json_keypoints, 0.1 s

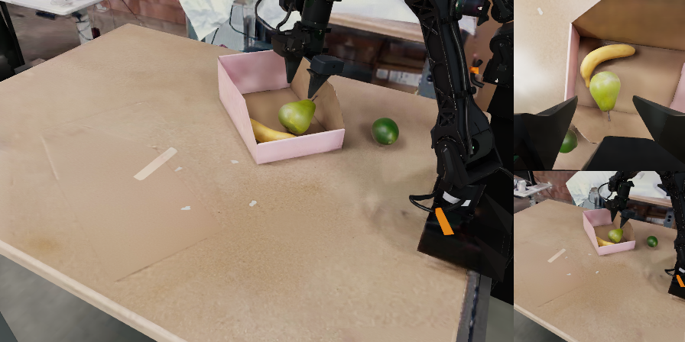R 367 -178 124, 6 17 -98, 84 -54 -4, 79. Camera 37 638 579, 37 -69 -63, -87 -49 3
{"arm": {"points": [360.0, -198.7, 241.7, 326.0, -151.2, 125.9, 408.8, -204.8, 121.6]}}

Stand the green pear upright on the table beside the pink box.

{"arm": {"points": [360.6, -205.8, 241.3, 325.7, -157.1, 125.9, 411.1, -209.0, 121.5]}}
